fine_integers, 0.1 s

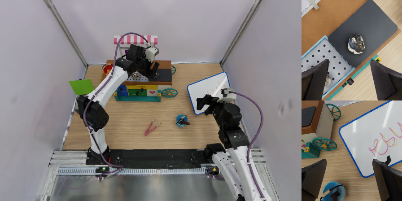R 253 -274 225, 97 7 -24, 0 -96 -27, 87. L 453 27 243, 57 -54 -62, -70 -71 -3, 75. Camera -116 13 863, 51 2 -86, -1 -100 -2
25299,-27383,22464,-23112,2393,-17829,8700,45302,2676,24334,23782,-9979,11671,7490

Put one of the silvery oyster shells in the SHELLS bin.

25298,-27383,22472,-23101,2391,-17843,8700,45441,1130,23876,23605,-10267,11212,7540
